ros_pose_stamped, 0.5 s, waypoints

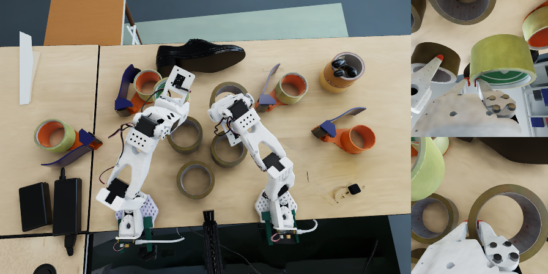R 239 -42 115, 35 18 -92, 46 -89 1, 9. L 242 53 168, 60 -36 -72, 52 85 1, 6. Camera 6 14 696, 26 -3 -96, -5 -100 2
right_pose: {position: {x: 0.2389, y: -0.0423, z: 0.1152}, orientation: {x: -0.951, y: -0.235, z: -0.195, w: 0.044}}
right_gripper: {position: 0.0091}
left_pose: {position: {x: 0.2424, y: 0.0534, z: 0.1684}, orientation: {x: 0.251, y: 0.892, z: -0.099, w: 0.362}}
left_gripper: {position: 0.0057}

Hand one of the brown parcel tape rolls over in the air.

right_pose: {position: {x: 0.2072, y: -0.0798, z: 0.1344}, orientation: {x: -0.951, y: -0.235, z: -0.195, w: 0.044}}
right_gripper: {position: 0.0000}
left_pose: {position: {x: 0.2546, y: -0.0139, z: 0.1623}, orientation: {x: 0.305, y: 0.867, z: -0.135, w: 0.370}}
left_gripper: {position: 0.0000}
